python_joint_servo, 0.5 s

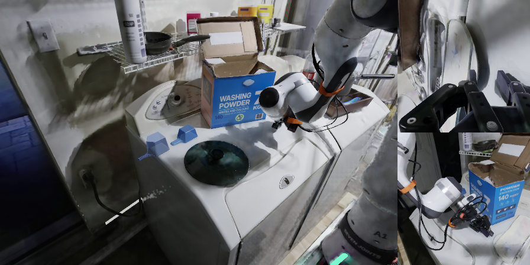R joints -9 13 -15 -138 -102 143 57, 473 -314 31, 21 -77 -61, -12 59 -80, 32. Camera 13 527 558, 66 -49 -57, -60 -80 1
arm.servo_j([-0.158, 0.227, -0.258, -2.401, -1.775, 2.492, 0.987])
arm.gripper.move(0.032)

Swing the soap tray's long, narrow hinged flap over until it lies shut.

arm.servo_j([-0.181, 0.267, -0.261, -2.369, -1.808, 2.508, 1.011])
